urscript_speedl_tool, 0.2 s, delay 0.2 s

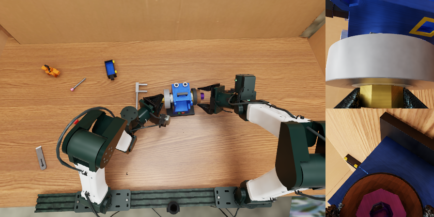R 160 691 324, -74 55 40, 4 62 -78, 60. L -4 698 316, 65 17 74, 5 96 -26, 29. Camera 785, 1 93 37, 100 -1 0

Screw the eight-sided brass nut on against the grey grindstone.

speedl(in_tool([-0.002, -0.006, 0.005, -0.20, -0.01, 0.20]), a=5) # right
rq_move(91) # right
speedl(in_tool([0.000, 0.000, 0.000, 0.00, 0.00, 0.00]), a=5) # left
rq_move(255) # left
